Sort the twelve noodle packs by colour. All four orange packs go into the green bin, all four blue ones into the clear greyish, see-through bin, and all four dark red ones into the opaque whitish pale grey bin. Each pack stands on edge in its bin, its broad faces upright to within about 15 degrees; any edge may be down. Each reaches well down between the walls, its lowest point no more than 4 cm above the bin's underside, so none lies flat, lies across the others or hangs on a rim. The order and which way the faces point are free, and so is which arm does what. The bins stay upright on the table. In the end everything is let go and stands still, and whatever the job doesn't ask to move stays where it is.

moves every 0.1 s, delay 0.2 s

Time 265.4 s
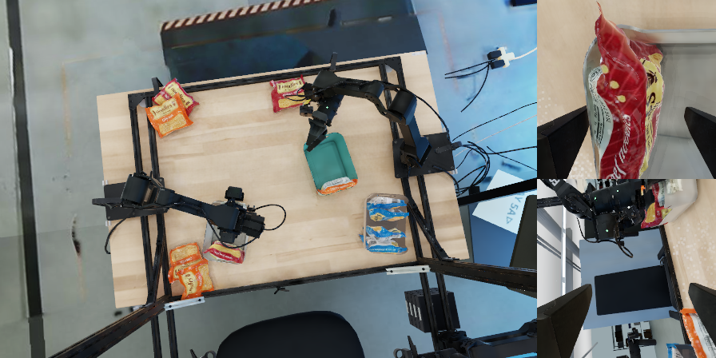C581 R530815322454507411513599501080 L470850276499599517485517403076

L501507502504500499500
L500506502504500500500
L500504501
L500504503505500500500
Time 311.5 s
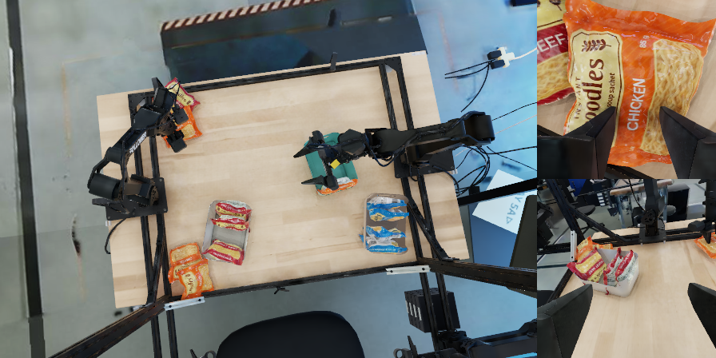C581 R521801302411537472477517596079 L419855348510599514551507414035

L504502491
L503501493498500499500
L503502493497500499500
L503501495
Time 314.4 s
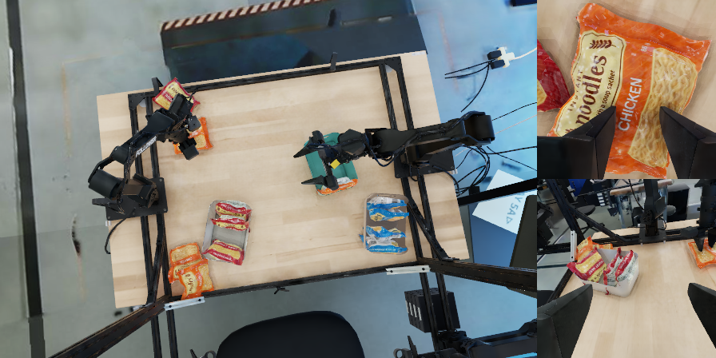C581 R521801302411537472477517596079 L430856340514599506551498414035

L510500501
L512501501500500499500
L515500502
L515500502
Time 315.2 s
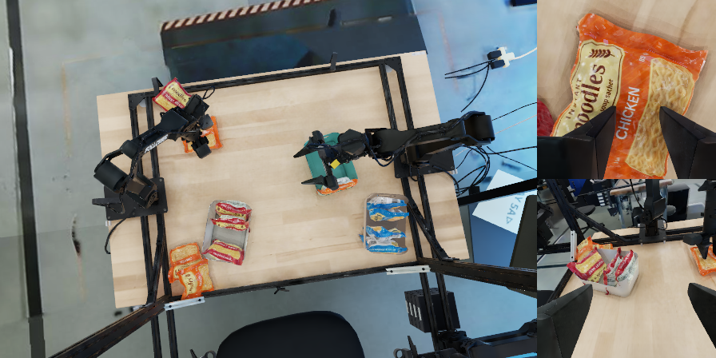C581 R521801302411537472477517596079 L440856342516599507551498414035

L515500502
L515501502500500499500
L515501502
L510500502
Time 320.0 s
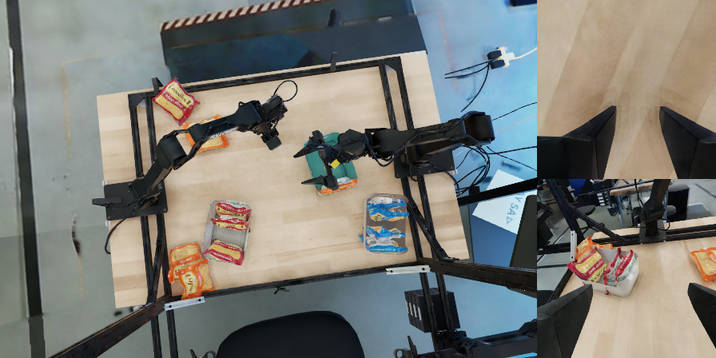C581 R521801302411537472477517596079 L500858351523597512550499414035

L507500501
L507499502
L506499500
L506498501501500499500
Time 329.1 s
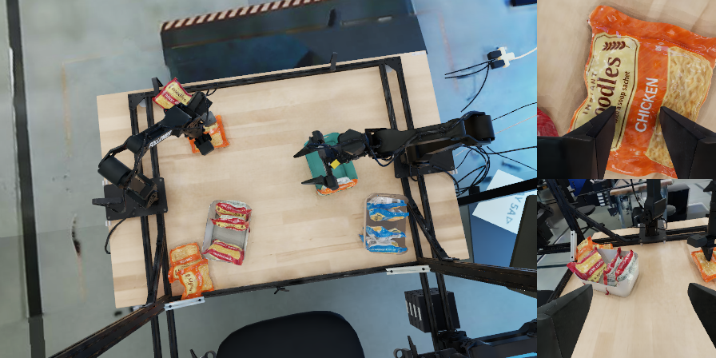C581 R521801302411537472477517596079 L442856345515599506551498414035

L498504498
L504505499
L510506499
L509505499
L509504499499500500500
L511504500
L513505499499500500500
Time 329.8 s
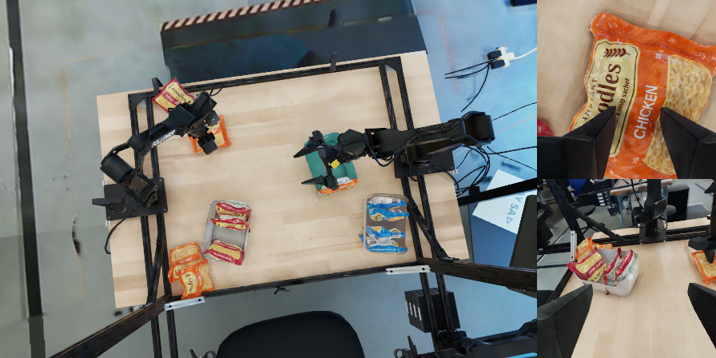C581 R521801302411537472477517596079 L445856346515599507551499414035

L515504500
L511504499
L511504499500500500500
L512504499
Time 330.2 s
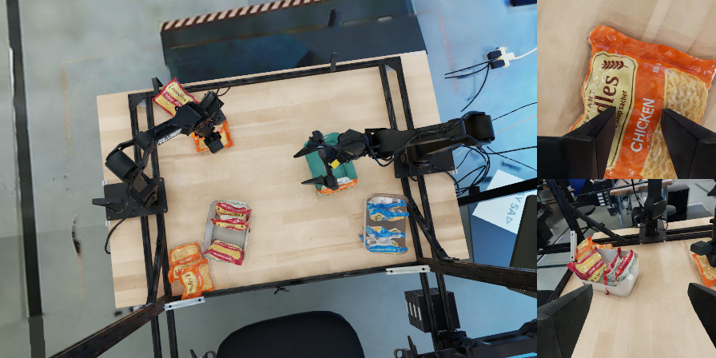C581 R521801302411537472477517596079 L451857347515598508551499414035

L514504500
L513505500499500500500
L511504500
L511503500
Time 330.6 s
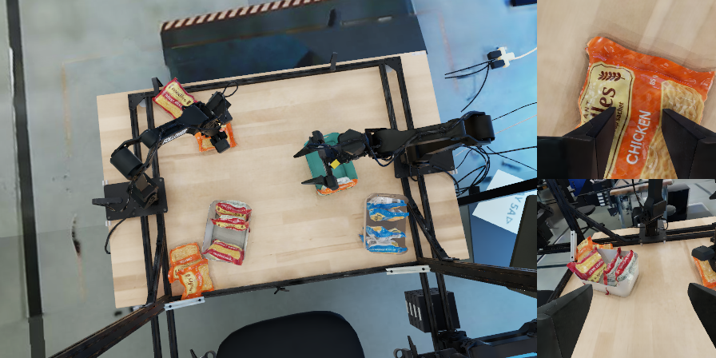C581 R521801302411537472477517596079 L456857347516598509551499414035

L512503500499500500500
L514503499
L514503499500500500500
L512504500
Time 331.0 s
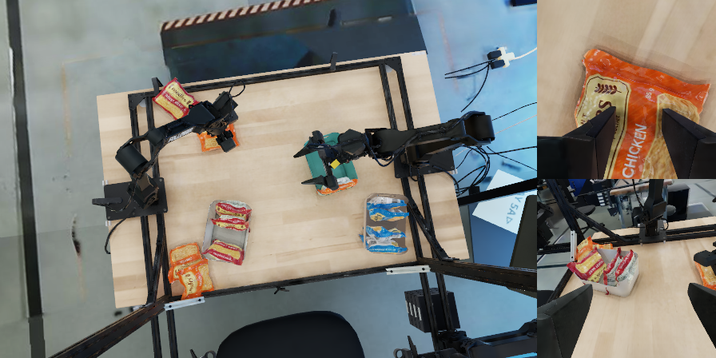C581 R521801302411537472477517596079 L461857348517598509551499414035

L512503500500500499500
L513503501
L514502501
L515502501
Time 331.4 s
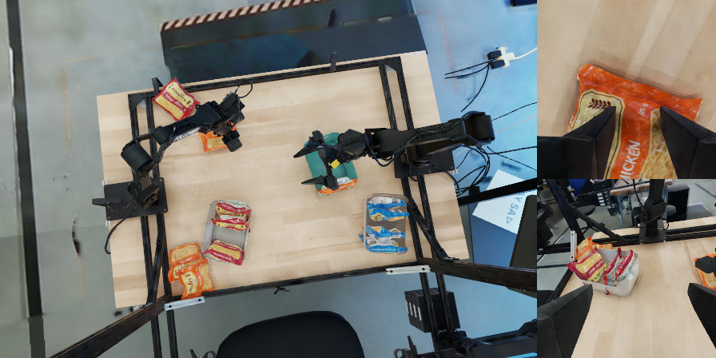C581 R521801302411537472477517596079 L466858349518598510551499414035

L511502501
L512501502500500499500
L513500503
L514500502
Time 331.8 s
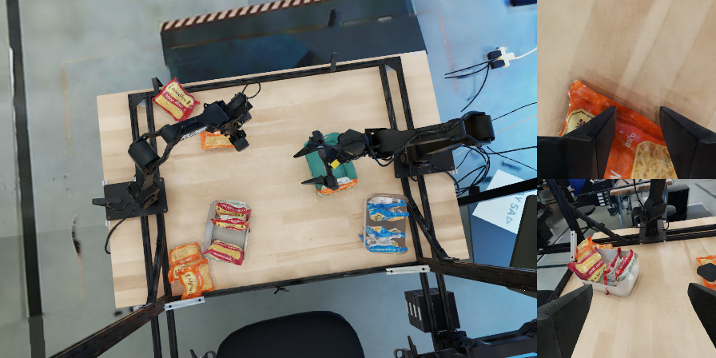C581 R521801302411537472477517596079 L472859349518598509551499414035

L515500502501500499500
L512500501
L513500502
L514501502
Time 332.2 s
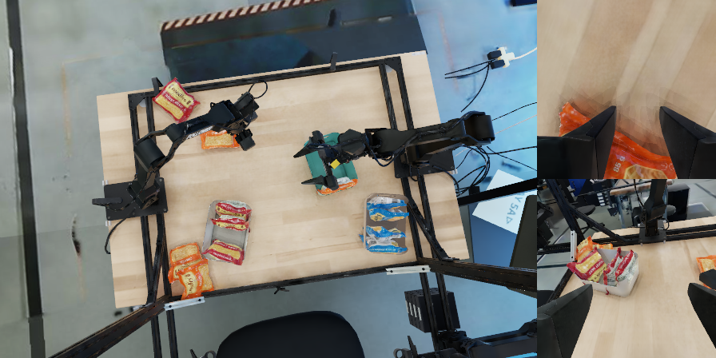C581 R521801302411537472477517596079 L477859350520598509551498414035

L514501502501500499500
L514500502
L512500503
L513500503
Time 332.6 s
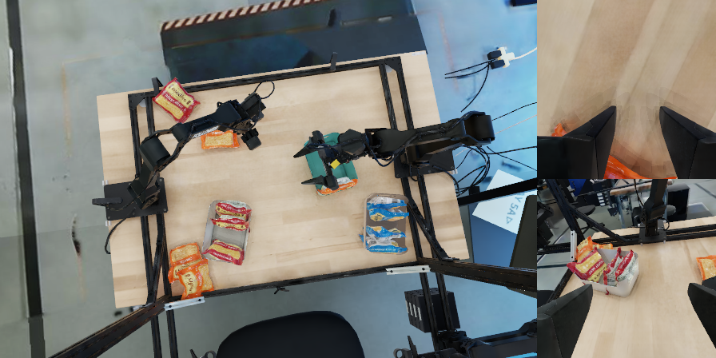C581 R521801302411537472477517596079 L483859350520597510551499414035

L513501502500500499500
L514500503
L515500502
L512500502
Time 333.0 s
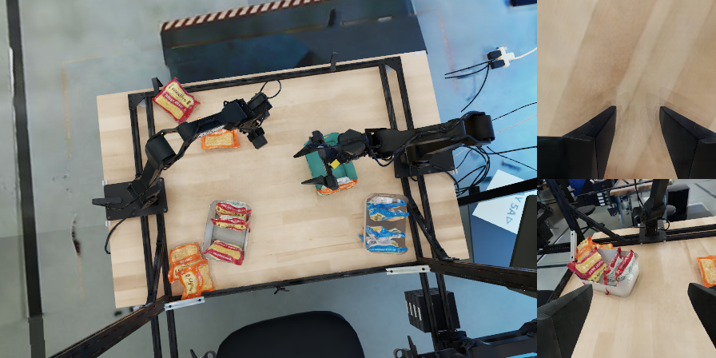C581 R521801302411537472477517596079 L488859352521597511551499414035

L512500501501500499500
L513501502
L514501502
L515499503500500499500
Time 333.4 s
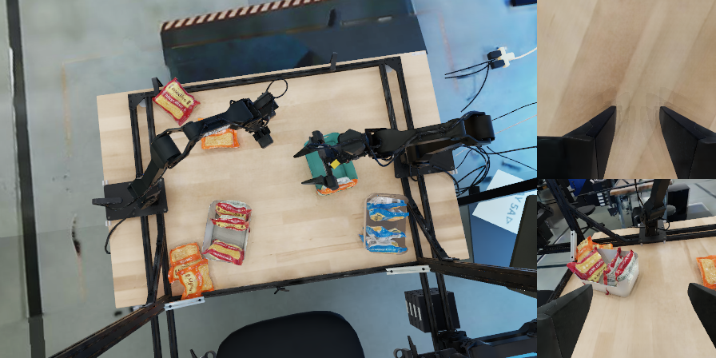C581 R521801302411537472477517596079 L493859352522597511550498414035

L512500501
L513500502501500499500
L514501502
L514501502
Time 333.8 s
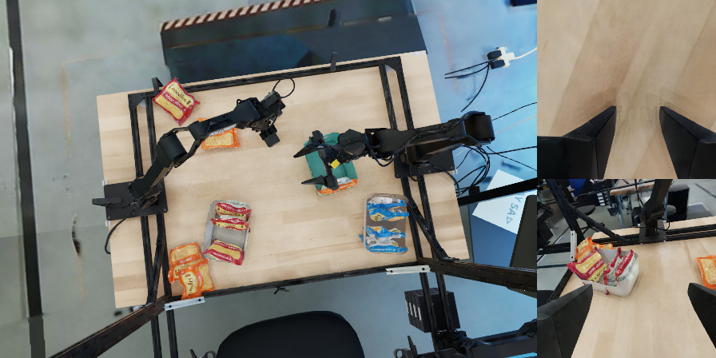C581 R521801302411537472477517596079 L499859353523596512551498414035

L515500502500500499500
L513499501
L510500502
L510501502501500499500
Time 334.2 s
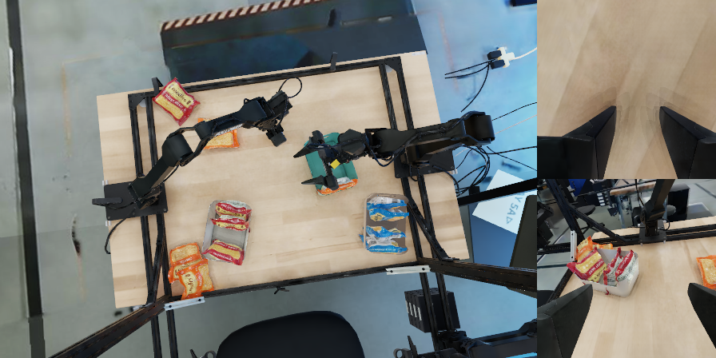C581 R521801302411537472477517596079 L504860354524596513550499414035

L507496501
L502490500
L498486500
L495486499
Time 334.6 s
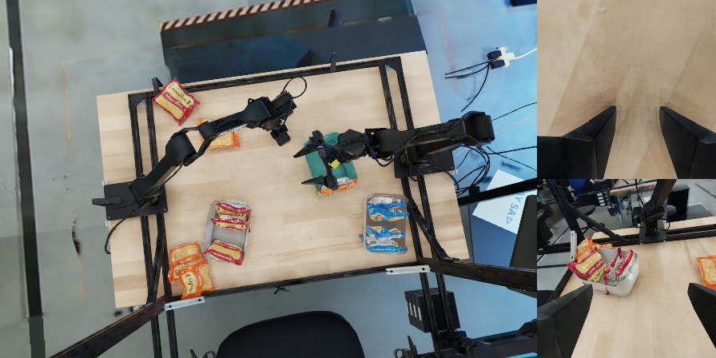C581 R521801302411537472477517596079 L508859355525596513550499414035

L494487499
L493487499
L494489498
L493489499
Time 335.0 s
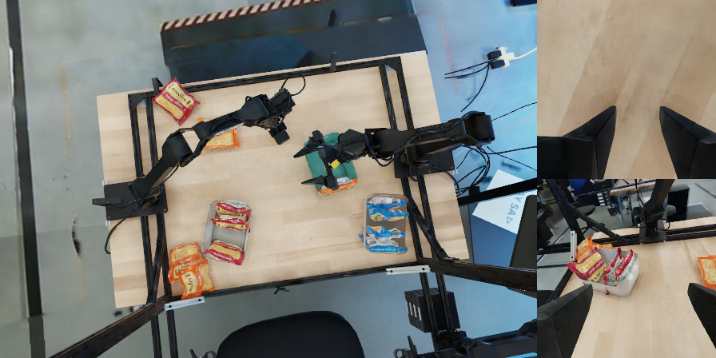C581 R521801302411537472477517596079 L506853355525596514551499414035

L492489499
L492488498
L492488499
L492487499
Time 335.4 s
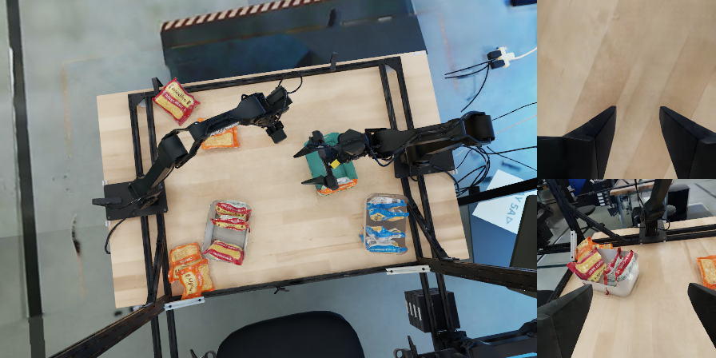C581 R521801302411537472477517596079 L503848354525596514551499414035

L492487499
L496493499
hold
hold
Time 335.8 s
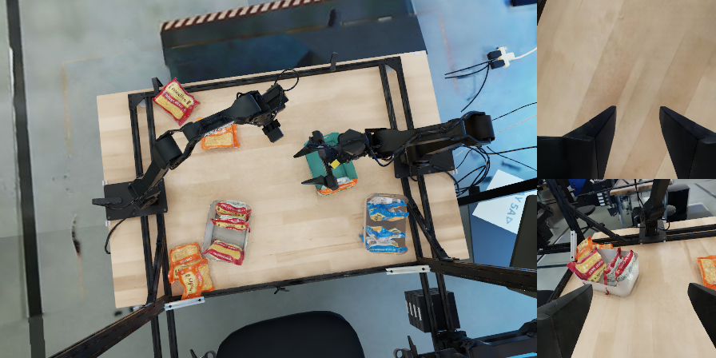C581 R521801302411537472477517596079 L501844354525596514551499414035

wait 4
L495500501
L483499503500502502500
L465499505500504505500
L449498504500507506500
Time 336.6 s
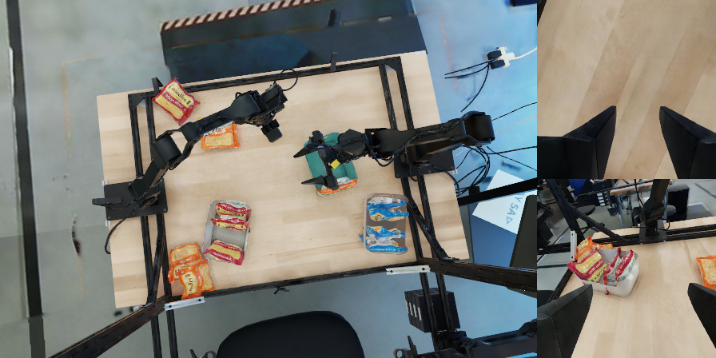C581 R521801302411537472477517596079 L499843354525596513550499414035

L437501500499508508500
L429502495498510508500
L426504489497510507500
L427507483497511507500
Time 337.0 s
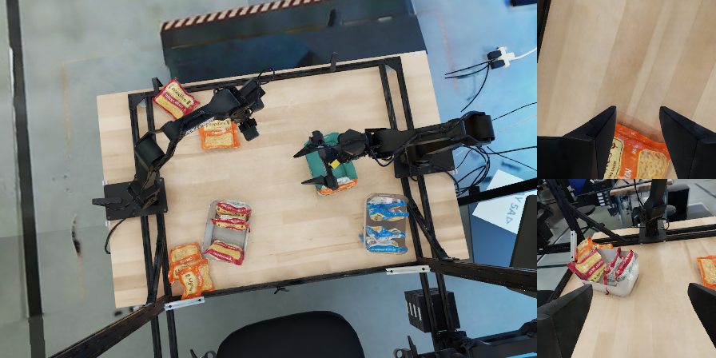C581 R521801302411537472477517596079 L478843355518598510542502409035

L431509478497510506500
L439510475496509505500
L450510476496508504500
L464509480497506502500
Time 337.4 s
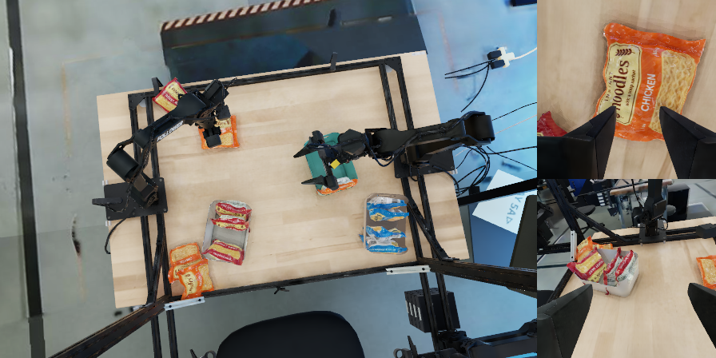C581 R521801302411537472477517596079 L450845347510599503528500404035

L479505487499504501500
L491502494
hold
hold
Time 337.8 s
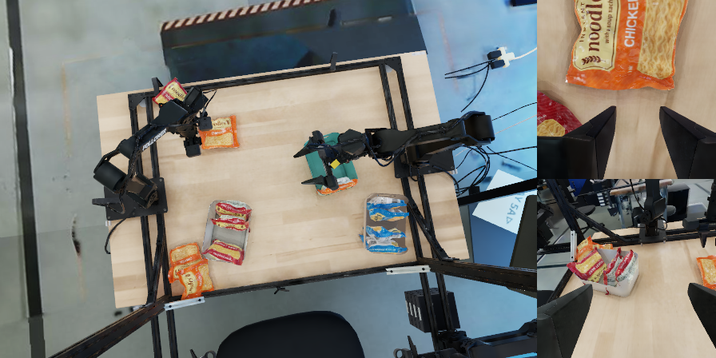C581 R521801302411537472477517596079 L437847340508600498521497402035

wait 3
L500506502500501500508
L499512504500502500508
L499514505500502500506
L499514505
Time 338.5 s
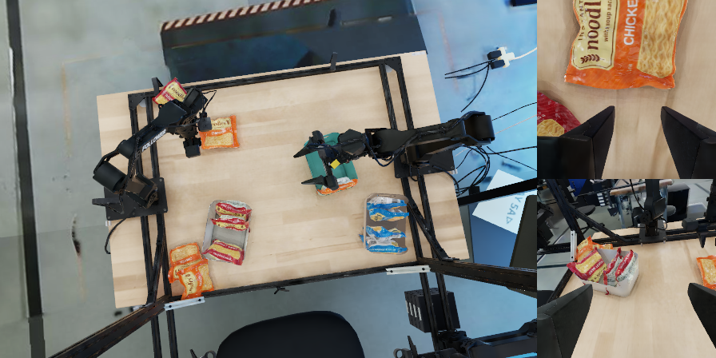C581 R521801302411537472477517596079 L437849341508600499520497402040

L499511503
L500511504500502500507
L501513504500502500507
L501514505500502500500
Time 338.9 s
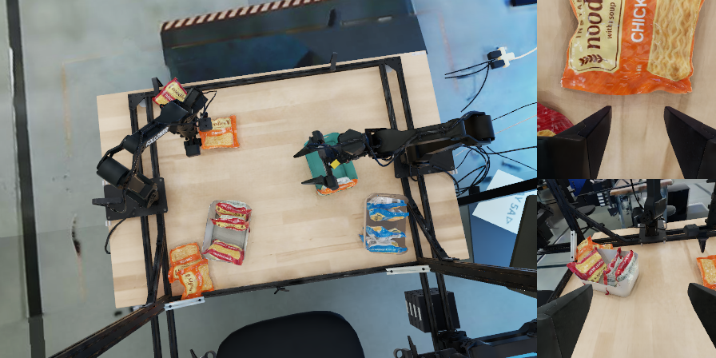C581 R521801302411537472477517596079 L436854342508600498518497402044

L501512504
L504511503
L508510502
L512506501
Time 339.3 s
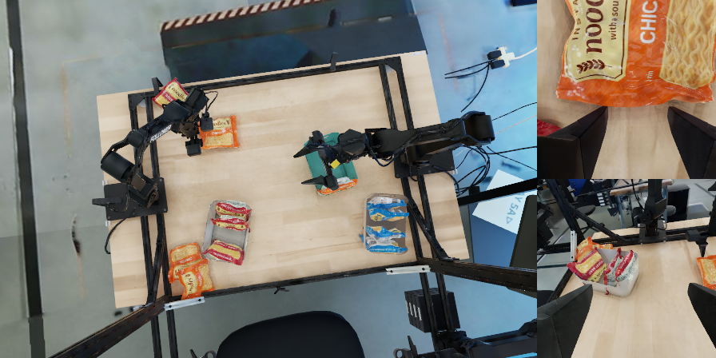C581 R521801302411537472477517596079 L437859344508600498516497401049

L514503502
L515501503
L514501503
L514500503
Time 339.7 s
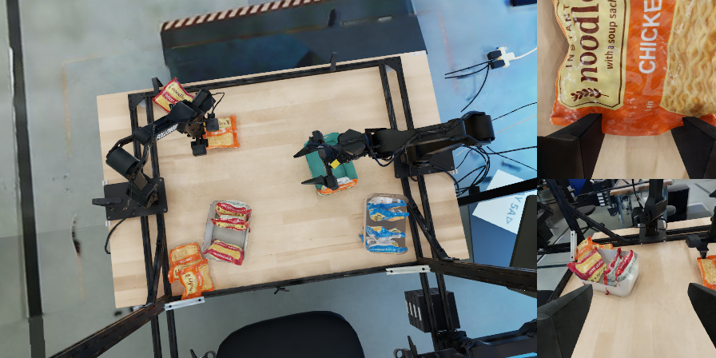C581 R521801302411537472477517596079 L442861344508600498515497401049

L514500502500499500500
L514500502
L515500503
L512500502
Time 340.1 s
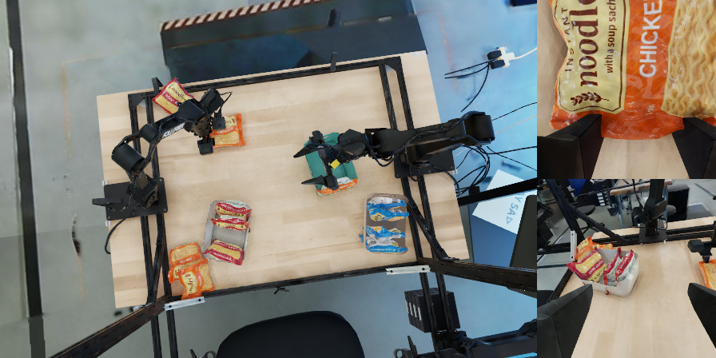C581 R521801302411537472477517596079 L447861345508600498516497401049

L511500502500499500500
L513500502
L515500503
L515500503
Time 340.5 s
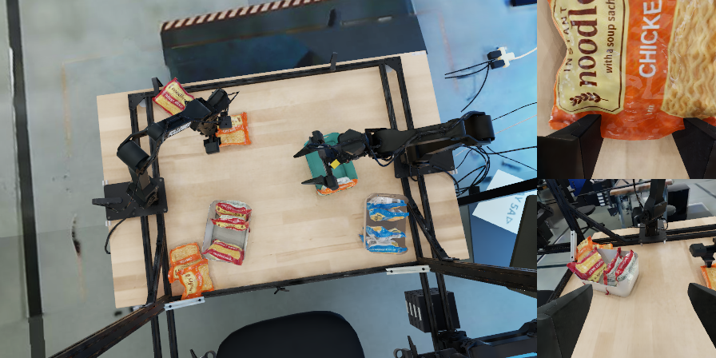C581 R521801302411537472477517596079 L452861346508600498517497401049

L511500502500499500500
L512500502
L513500502
L515500503500499500500
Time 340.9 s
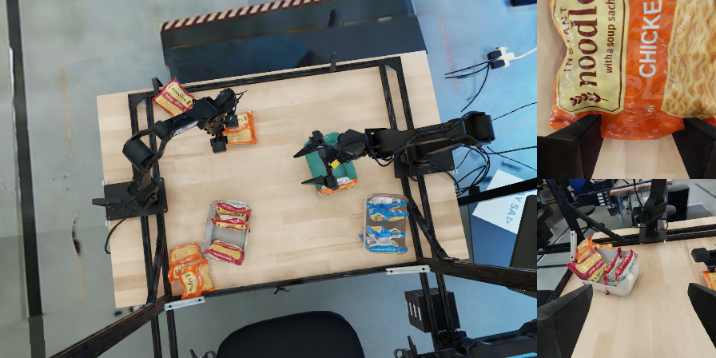C581 R521801302411537472477517596079 L457861347508600498518497402049

L515500502
L512500502
L511500503
L513500502500499500500
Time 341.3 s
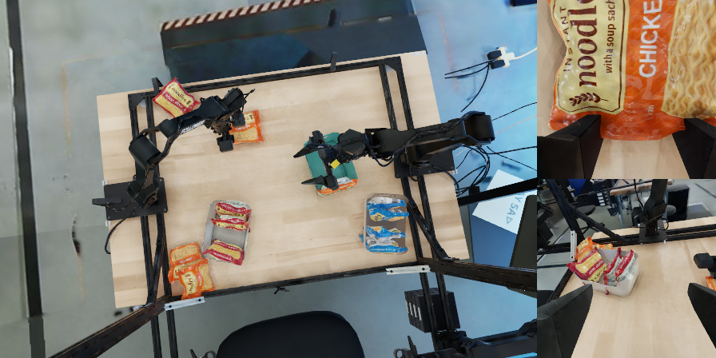C581 R521801302411537472477517596079 L463862348508600498519497402049

L515500502
L515499502
L511500502
L512500502500499500500
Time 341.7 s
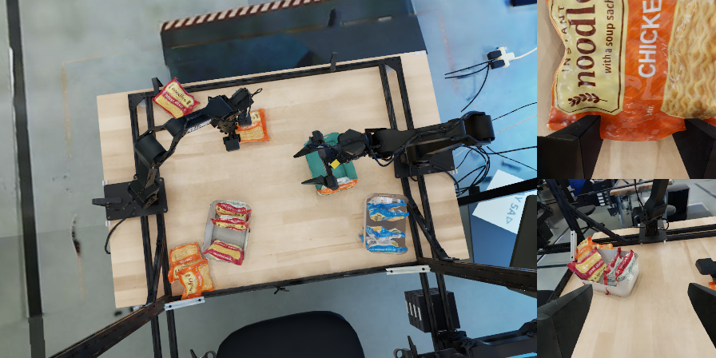C581 R521801302411537472477517596079 L468862349507600499519497402049

L514500502
L515500503
L515500503
L511500502500499500500
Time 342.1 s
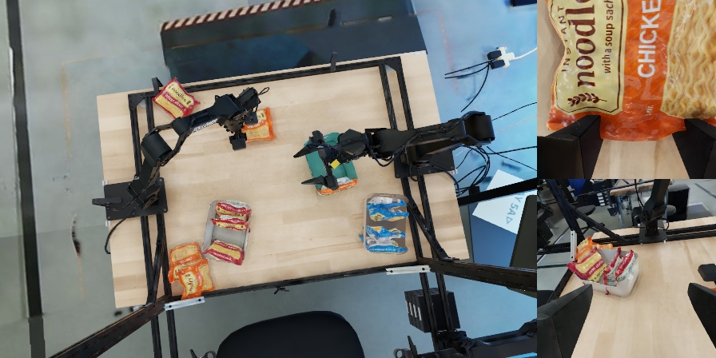C581 R521801302411537472477517596079 L473862350507600499520497402049

L511500502
L513500502
L515500502500499500500
L515500503
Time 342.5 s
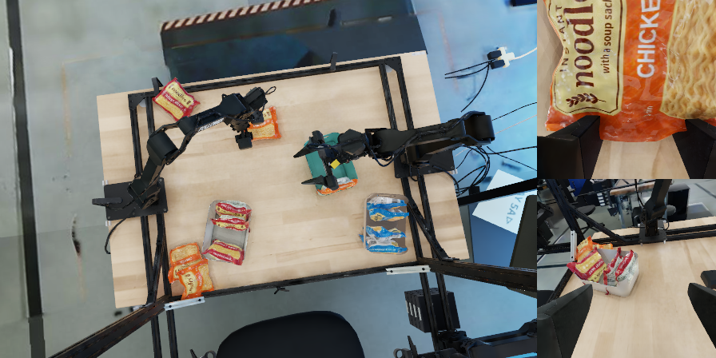C581 R521801302411537472477517596079 L478862351507600499521497402049

L512501502
L511501502
L513500502500499500500
L515499503
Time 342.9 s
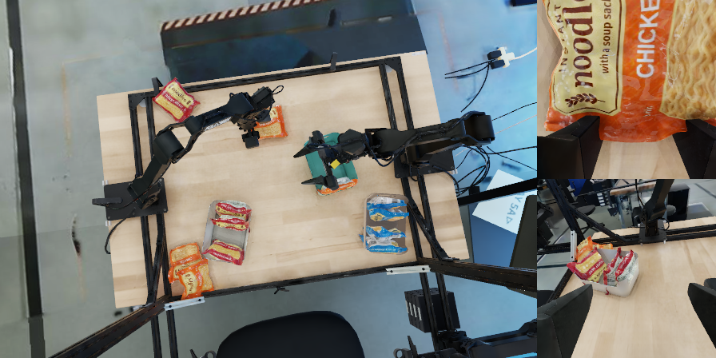C581 R521801302411537472477517596079 L484862351507600499522497402049

L515499502
L512500502
L512499502500499500500
L513499502
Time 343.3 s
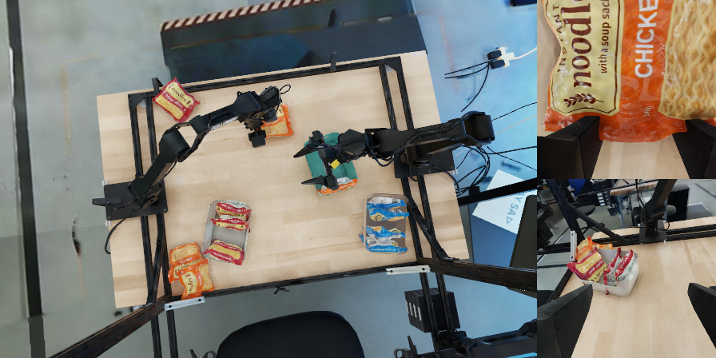C581 R521801302411537472477517596079 L489862352507600499522497403049

L515499502
L510499502
L500495501
L493491499
